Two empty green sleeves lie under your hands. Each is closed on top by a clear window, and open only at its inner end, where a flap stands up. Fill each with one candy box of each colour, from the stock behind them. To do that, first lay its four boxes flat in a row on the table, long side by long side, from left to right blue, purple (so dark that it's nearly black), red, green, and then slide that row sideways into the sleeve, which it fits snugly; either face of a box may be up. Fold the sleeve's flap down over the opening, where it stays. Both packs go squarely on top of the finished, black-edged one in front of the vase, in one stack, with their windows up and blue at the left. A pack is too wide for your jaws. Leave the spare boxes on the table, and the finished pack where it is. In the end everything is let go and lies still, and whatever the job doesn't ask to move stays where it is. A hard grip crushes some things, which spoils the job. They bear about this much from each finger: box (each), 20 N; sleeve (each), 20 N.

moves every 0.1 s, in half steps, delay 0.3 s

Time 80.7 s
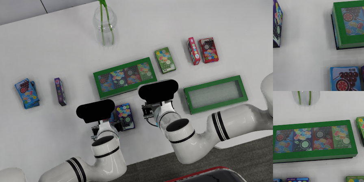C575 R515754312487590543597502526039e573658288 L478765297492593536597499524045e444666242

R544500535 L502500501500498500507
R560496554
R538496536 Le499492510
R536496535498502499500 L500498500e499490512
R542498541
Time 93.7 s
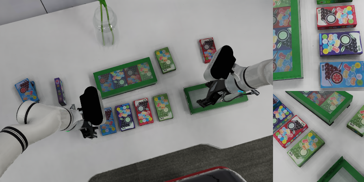C575 R554753319466594506544510589060e613640288 L468760297525596513525507403030e429648248

R578500520509470484500e515500490
R576500519509472484500e516500488
R577506513509472484500
R570506516508474486500
R550504514505482489500
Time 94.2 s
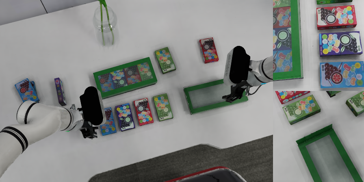C575 R574753324479597506513497599060e616638286 L468760297525596513525507403030e429648248

R538508511505486491500
R535510508505484491500
R534512505504484493500
R526510505504486495500
R516508502501494496500
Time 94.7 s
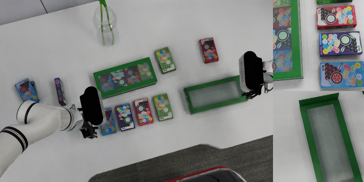C575 R585754327486599508496491600060e618638285 L468760297525596513525507403030e429648248

R510508503502492494500
R508512502504490495500
R505512504504488495500
R508510502504490495500
R508510502504490495500
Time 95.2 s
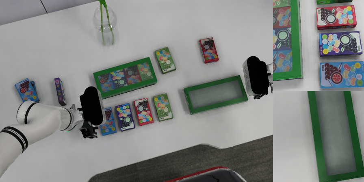C575 R590757327490599509485490598060e618639285 L468760297525596513525507403030e429648248

R503510503503490497500
R502508501501492496500
R503504503
hold
hold
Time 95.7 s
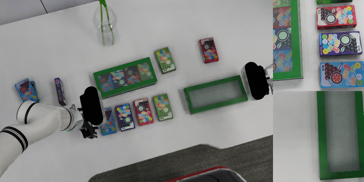C575 R591759328493599511477488596060e617640285 L468760297525596513525507403030e429648248

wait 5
R498514499 L500514500
R498526499 L500526500
R494528498 L502528501
R496526499 L504524501
R495520496 L506518502
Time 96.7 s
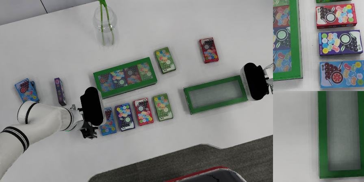C575 R591761328494599511475488596060e615642285 L468761297525596513524507403030e430649248

R491514495 L508512500
R481506495 L519506505
R475502493 L529502508
R468500495 L536500512
R472500496 L534500512
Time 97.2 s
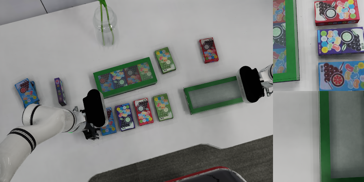C575 R590766327494599510476488596060e612646285 L470766297525596513525506403030e434653249

R476500495 L532500511
R478498496 L526498510
R482498497 L521498508
R489500501 L511500505
R490500499 L509500505
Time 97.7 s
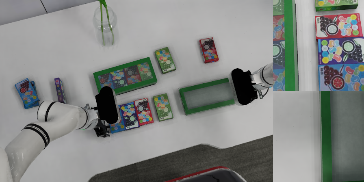C575 R585766326494599511476488596060e611646286 L477766299525596513525506403030e438654251

R490500499 L509500505
R490500499 L511500505
R490500499e504506495 L509500505
R490500499 L509500505
R491500493 L511500505
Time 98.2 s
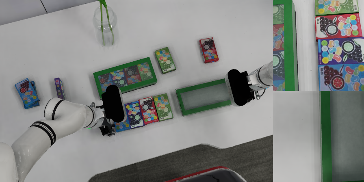C575 R582766326494599511476488596060e610646287 L481766300525596513525506403030e441654253

R493500494 L507500504
R497500497 Le500508494
Le498508493
hold
hold
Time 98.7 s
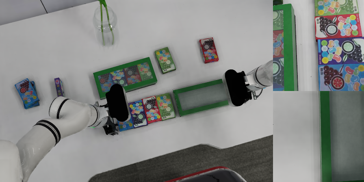C575 R580766326494599511475488596060e610646287 L483766301525596513524507403030e442654254

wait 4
L504500501
L508500502
L510500503
L512500503
L512500503
L512498503
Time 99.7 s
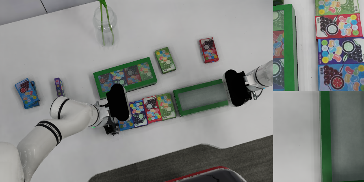C575 R580766325494599511475488596060e610646287 L484766301525596513525507403030e443655253

L512498503
L512500503
L512500503
R496500499 L508498502
R492500498 L506498502
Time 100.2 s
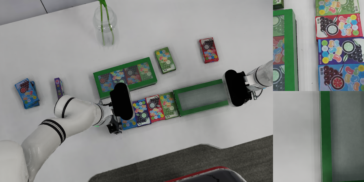C575 R580766325494599511475488596060e610646287 L486766302525596513525507403030e444655254

R488500497
R488500499
R485500500
R486500498
R482500497 L504500501
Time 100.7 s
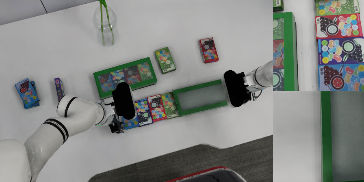C575 R580766325494599511476488596060e610646287 L487766302525596513525507403030e445655254

R486500498
R485500500
R486500498
R484498498
R488498499 L502500501
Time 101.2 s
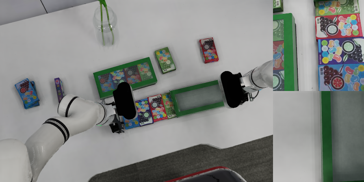C575 R578766324494599511476488596060e609647287 L488766302525596513525507403030e446655254

R488500499
R486500498
R482500497 L502500501
R485500500
R490500499
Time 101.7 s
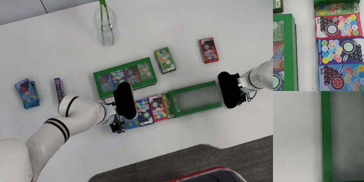C575 R576766324494599511476488596060e608647288 L488766302525596513525507403030e446655254

R494500500
R496500501
R496500501
R496500501
hold
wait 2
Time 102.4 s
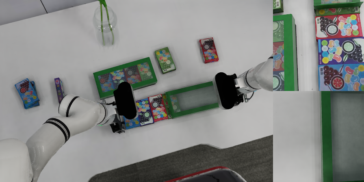C575 R574766324494599511475488596060e607647288 L488766302525596513525507403030e446655254

hold
R496500499
R493500496500502500500
R495498496
R497500497
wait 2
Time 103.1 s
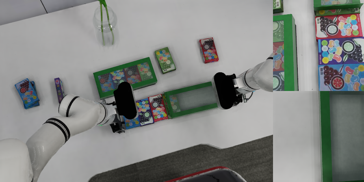C575 R573766323494599511476488596060e607647288 L488766302525596513525507403030e446655254

L504500501
L508500502
L510500501
L512500501
L512500503
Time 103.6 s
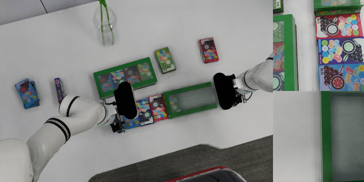C575 R573766323494599511476488596060e607647288 L489766302525596513525507403030e447655255

L510500503
R496500499 L508500502
R490500499 L504500499
R488498499500498500500 L504498499
R486498498e499508496
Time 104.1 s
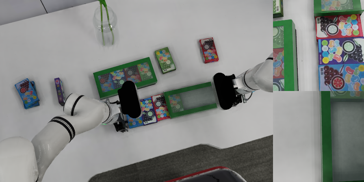C575 R573766323494599511476488596060e607647288 L491766303525596513525507403030e448655255

R486500498500496500500e499508496 L502500501
R485502494
R487500496
R486500498 L502500501
R484500498
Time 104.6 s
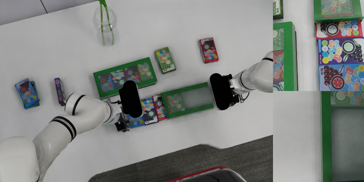C575 R570766323494599511475488596060e606648288 L492766303525596513525507403030e449655255

R486500498
R486498498 L502500501
R487498496 L504500501
R488500497
R492500498
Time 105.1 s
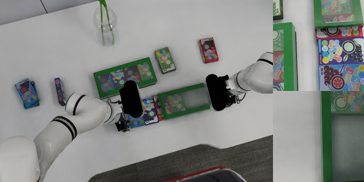C575 R568766323494599511475488596060e605649288 L492766303525596513525507403030e449655256

hold
hold
hold
R496500501500496500500
R491500502
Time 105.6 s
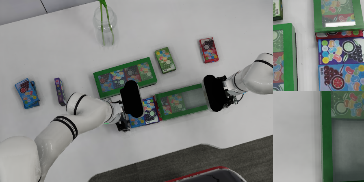C575 R567766322494599511474488596060e604649289 L492766303525596513525507403030e450655256

R487500501499498502500
R492500500
R496500501
R498498501
R498498501
R497498503
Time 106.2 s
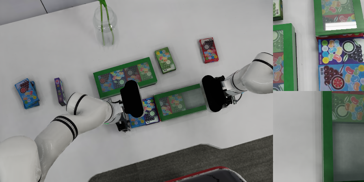C575 R565766322493599510472488595060e603649289 L492766303525596513525507403030e450655256

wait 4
R498500501
R494500500
R496500499
R497502497
hold
hold
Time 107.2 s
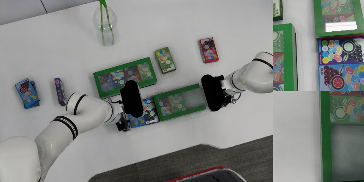C575 R564766323493599511473488595060e603649289 L492766303525596513525507403030e450655256

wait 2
L504500501
L508500502
L510500501
R496500499 L508500500
R493500496 L506500502
R488500497 L504500501
R491500495
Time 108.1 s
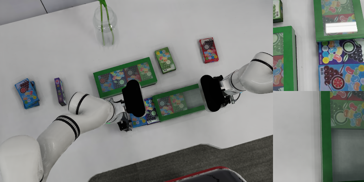C575 R564766322493599510473488595060e602649289 L494766303525596513525507403030e451655256

R489500495 L504500501
R489500495 L504500501
R487500494500500500500 L506500500
R488500497
R488498497
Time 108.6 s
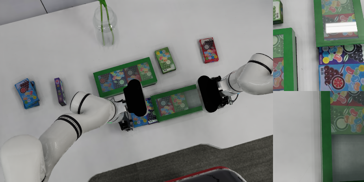C575 R562766322493599511473488595060e602649289 L495766304525596513525507403030e452656256

R488498497 L502500501
R487500494 L504500501
R489500495
R493500496
hold
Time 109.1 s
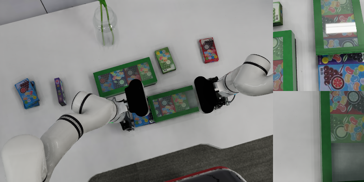C575 R560766321493599511473488596060e600650290 L496766304525596513525507403030e452656256

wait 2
L504500501
L510500503
L510500503
L510500501
L512500501
